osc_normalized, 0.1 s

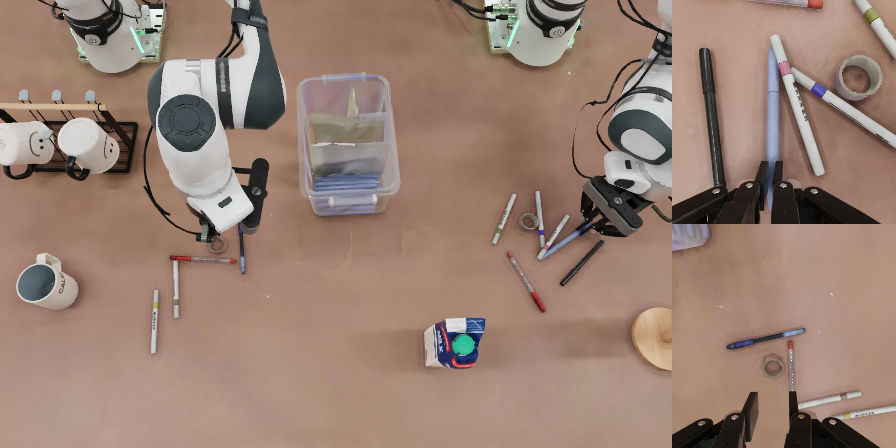R 531 -199 181, 1 -13 -99, 100 -9 2, 29. L 490 561 20, 16 -24 -96, -84 -54 0, 8. Camera 860 38 1059, -35 -1 -94, 1 100 -2

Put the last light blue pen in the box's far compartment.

[0.050, -0.093, -0.039, 0.035, -0.002, -0.022, 0.34, 0.000, 0.007, 0.126, 0.059, 0.037, -0.007, 1.00]
